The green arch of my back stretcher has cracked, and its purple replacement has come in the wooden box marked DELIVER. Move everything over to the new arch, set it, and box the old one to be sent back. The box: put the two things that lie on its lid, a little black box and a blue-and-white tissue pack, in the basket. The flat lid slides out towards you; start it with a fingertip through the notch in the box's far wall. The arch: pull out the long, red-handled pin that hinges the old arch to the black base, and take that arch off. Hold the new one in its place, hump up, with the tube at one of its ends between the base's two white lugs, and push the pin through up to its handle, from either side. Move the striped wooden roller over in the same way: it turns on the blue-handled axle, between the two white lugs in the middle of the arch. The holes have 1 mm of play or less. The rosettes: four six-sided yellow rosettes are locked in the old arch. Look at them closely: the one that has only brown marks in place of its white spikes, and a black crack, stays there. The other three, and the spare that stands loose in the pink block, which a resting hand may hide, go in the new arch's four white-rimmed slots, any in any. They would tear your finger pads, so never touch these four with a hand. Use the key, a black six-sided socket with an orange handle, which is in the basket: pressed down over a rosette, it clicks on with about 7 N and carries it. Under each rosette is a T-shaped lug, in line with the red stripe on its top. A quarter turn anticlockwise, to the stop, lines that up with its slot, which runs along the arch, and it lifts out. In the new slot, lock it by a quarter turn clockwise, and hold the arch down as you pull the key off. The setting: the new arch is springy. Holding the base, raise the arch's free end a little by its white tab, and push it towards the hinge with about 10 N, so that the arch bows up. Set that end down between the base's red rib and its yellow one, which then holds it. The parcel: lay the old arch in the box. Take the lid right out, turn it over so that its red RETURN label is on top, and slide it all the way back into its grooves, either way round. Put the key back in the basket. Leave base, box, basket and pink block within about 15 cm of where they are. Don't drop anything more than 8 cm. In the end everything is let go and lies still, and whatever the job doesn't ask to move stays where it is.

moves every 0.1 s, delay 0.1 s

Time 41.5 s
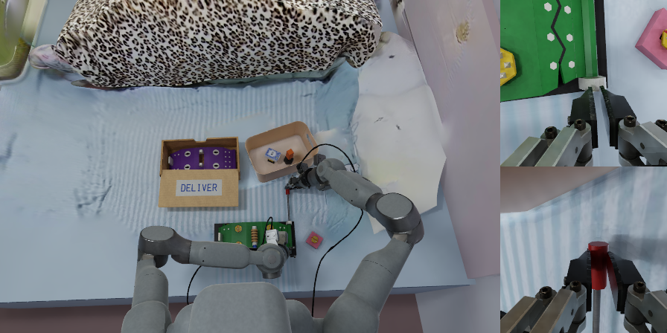C566 R533849377457590508590543501017e595722308 L534843310531593520595469502007e419764300

Re494487507 L494465506502501498539
L480472507501500499539
L482484507501500500528
L481491506502500501509
Re495490505 L472496506
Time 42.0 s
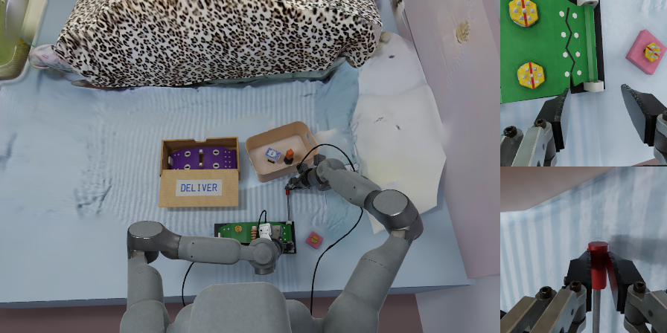C566 R533849377457590507590544501017e593720310 L527832313532592522595467500045e412759301

Re494489506 L464498509501500502500
L479498505
L481497505501500501500
L473497506
Re495492504 L467498508501499502500
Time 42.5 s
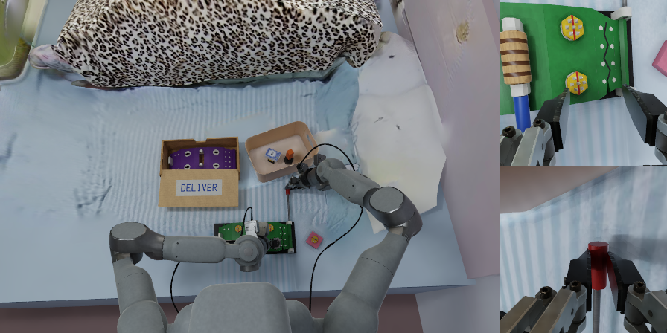C566 R533849377457590508590543501017e592717311 L513831317529593524595470500045e401754299

Re493491505 L479498505
L485498503
L484498504
L484498504501500501500
L488498503
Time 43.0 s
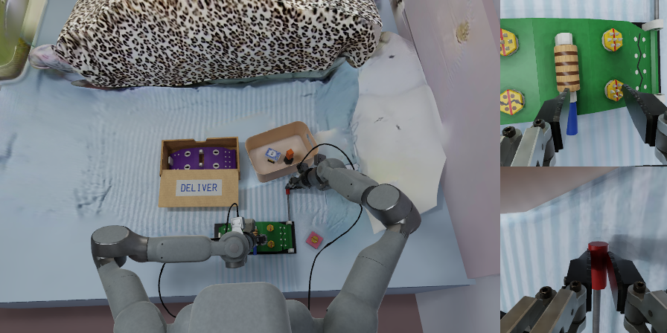C566 R533849377457590508590543501017e590715313 L502830320527593525596472501045e392750296

Re495494503 L490499501
Re494493504 L491500501
L494499501e495493501
L494499501e496493501
L493499501501500501500
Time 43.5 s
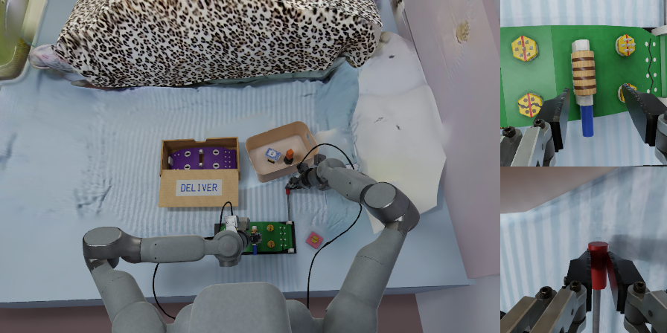C566 R533849377457590508590543501017e588714314 L498830322527593526596472501045e388748294

L493500500
L497500499
hold
hold
hold
